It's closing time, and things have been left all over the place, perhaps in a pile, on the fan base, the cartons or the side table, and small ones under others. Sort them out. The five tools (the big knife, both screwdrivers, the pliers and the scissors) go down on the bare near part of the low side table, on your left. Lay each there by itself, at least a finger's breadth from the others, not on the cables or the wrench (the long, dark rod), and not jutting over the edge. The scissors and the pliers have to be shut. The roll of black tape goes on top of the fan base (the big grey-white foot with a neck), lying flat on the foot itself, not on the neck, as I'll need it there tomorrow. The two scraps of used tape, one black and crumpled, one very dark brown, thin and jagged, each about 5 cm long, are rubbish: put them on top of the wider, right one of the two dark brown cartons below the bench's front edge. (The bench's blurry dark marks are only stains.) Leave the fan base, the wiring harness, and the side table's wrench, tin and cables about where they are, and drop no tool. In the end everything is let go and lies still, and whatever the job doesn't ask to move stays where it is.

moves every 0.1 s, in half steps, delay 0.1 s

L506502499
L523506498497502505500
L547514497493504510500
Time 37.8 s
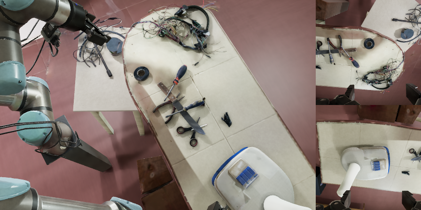C571 R550680232542587526445502584087 L457677373540587529442499582087

L581524496490506515500
L614538490484508521500
L647556486480510527500
L675578480477512532500
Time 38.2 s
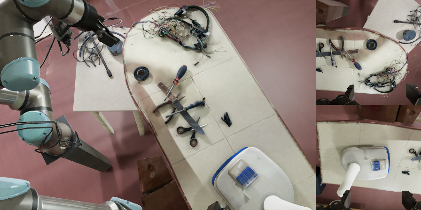C571 R550680232542587526445502584087 L468681372535591524444499583087

L698602474475512539500
L715630466473512542500
L669608471478510534500
L674628463477510535500
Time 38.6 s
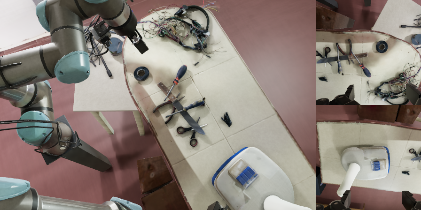C571 R550680232542587526445502584087 L491693369521597513449500586087

L677652455477510540500
L691686445474510543500
L651654455480508535500
L649678447479506536500
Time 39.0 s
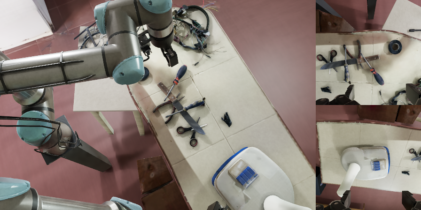C571 R550680232542587526445502584087 L512711364505600503452500588087

L644696441479506539500
L611660450482504531500
L609680442483504534500
L601694440483504534500
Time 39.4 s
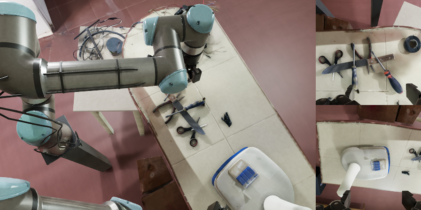C571 R550680232542587526445502584087 L528732358491599495454500589087

L596710433482504536500
L587714432483504537500
L570700436485502533500
L552668446487502527500
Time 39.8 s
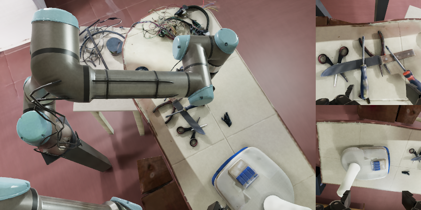C571 R550680232542587526445502584087 L539756350476596488456500590087

L536626459491502521500
L522582474494500513500
L513548484496500507500
L505524492
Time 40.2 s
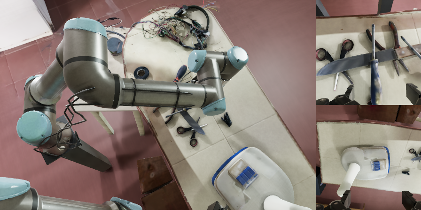C571 R550680232542587526445502584087 L543771346468594485456500590087

L503512495
L502506497
L502502497
L501502498
